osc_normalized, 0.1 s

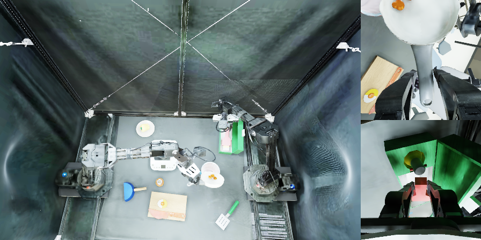R 313 -298 56, -45 -24 -86, -16 -93 34, 22. L -38 -78 235, -46 -47 -75, -56 -50 66, 23. Camera -206 16 1263, 43 -2 -90, 2 -100 3

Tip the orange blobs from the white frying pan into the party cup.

[0.000, 0.000, 0.000, 0.000, 0.000, 0.000, 1.00, 0.043, 0.000, 0.014, 0.002, 0.107, -0.004, 1.00]
